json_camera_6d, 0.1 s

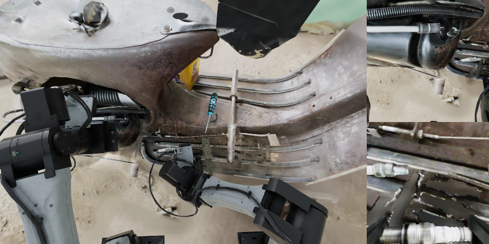R 2 149 800, -10 -28 96, 98 -17 5, 72. L -229 36 549, -3 -3 100, 100 -6 2, 98. Camera 1068, -1 -48 -88
{"right": {"position": [0.002, 0.149, 0.800], "rotation": [-0.152, -0.945, -0.290, 0.984, -0.173, 0.049], "gripper": 0.072}, "left": {"position": [-0.229, 0.036, 0.549], "rotation": [-0.063, -0.998, -0.032, 0.998, -0.063, 0.024], "gripper": 0.098}}

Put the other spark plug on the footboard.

{"right": {"position": [-0.005, 0.125, 0.818], "rotation": [-0.154, -0.946, -0.284, 0.981, -0.181, 0.073], "gripper": 0.067}, "left": {"position": [-0.229, 0.036, 0.548], "rotation": [-0.062, -0.997, -0.034, 0.998, -0.063, 0.024], "gripper": 0.098}}
